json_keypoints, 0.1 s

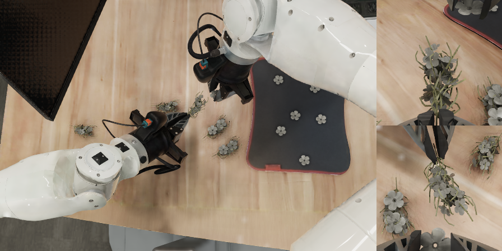R 372 -145 111, -21 37 -91, 88 48 0, 19. L 327 -66 74, 56 -53 -64, -68 -73 0, 3. Camera 120 -205 842, 24 16 -96, -1 -99 -17
{"right": {"points": [396.8, -189.7, 219.9, 354.9, -154.5, 111.3, 389.1, -135.8, 111.1]}, "left": {"points": [260.4, -3.0, 150.7, 319.2, -74.6, 73.6, 335.2, -57.6, 73.5]}}

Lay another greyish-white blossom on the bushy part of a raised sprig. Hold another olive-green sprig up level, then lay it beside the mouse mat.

{"right": {"points": [399.5, -184.6, 223.6, 366.3, -144.4, 115.1, 383.8, -134.8, 115.1]}, "left": {"points": [260.3, -2.9, 150.8, 320.2, -73.4, 73.7, 333.9, -58.8, 73.7]}}
